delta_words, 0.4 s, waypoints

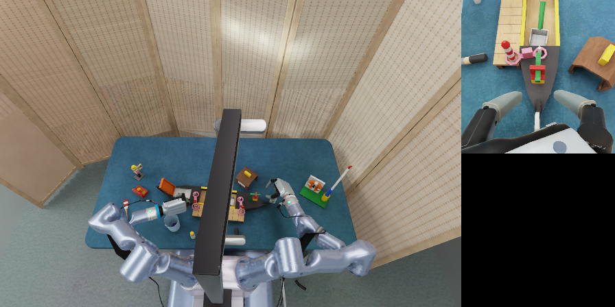R 201 1154 538, -65 75 5, 10 3 99, 36, tips 3 70 132, 5 129 139, -7 87 84, -25 86 81, -44 91 80. L -230 1230 534, 11 57 81, 99 -6 -9, 17, tips -1 73 135, 1 115 142, 11 83 87, 29 83 82, 48 89 80. Camera 1333, 1 83 55, 100 -2 0

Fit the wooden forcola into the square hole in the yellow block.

R right 0 tipaway 0 open 3t500500500i500500500 L right 6 down 4 away 9 tipaway 3 cw 2 tipleft 2 close 17t500500500i500500500
